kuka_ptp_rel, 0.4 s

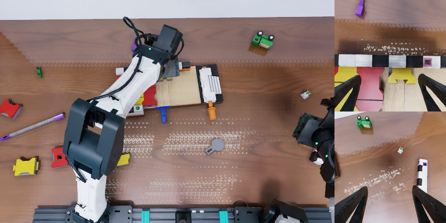R joints -18 48 45 -42 1 0, 247 -338 205, 67 -24 -70, -34 -94 1, 63. L joints -26 123 98 -42 -15 -29, 476 80 96, 47 8 -88, 13 -99 -3, 83. Camera 54 30 794, 35 2 -93, 0 -100 -2

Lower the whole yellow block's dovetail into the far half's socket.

R: GRIP(62.1)
L: PTP_REL {A1 6.66, A2 -2.24, A3 -1.89, A4 -1.79, A5 0.32, A6 -0.91}
L: GRIP(83.9)
